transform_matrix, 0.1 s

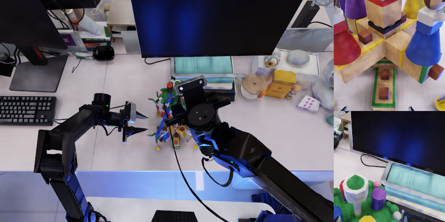R 324 -32 393, 89 24 -39, 31 -94 15, 46. L 359 126 87, 4 -93 -36, -100 -4 1, 45. Camera 13 3 945, 43 4 -90, 4 -100 -3
right matrix: 0.334 0.314 0.889 0.324 0.255 -0.938 0.235 -0.032 0.908 0.148 -0.393 0.393; gripper: 0.046
left matrix: 0.021 -0.999 0.036 0.359 -0.362 -0.041 -0.931 0.126 0.932 0.006 -0.363 0.087; gripper: 0.045

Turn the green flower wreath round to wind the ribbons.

right matrix: 0.238 -0.024 0.971 0.318 0.029 -0.999 -0.032 -0.006 0.971 0.036 -0.237 0.385; gripper: 0.047
left matrix: 0.013 -1.000 0.026 0.358 -0.344 -0.028 -0.938 0.126 0.939 0.003 -0.345 0.085; gripper: 0.046
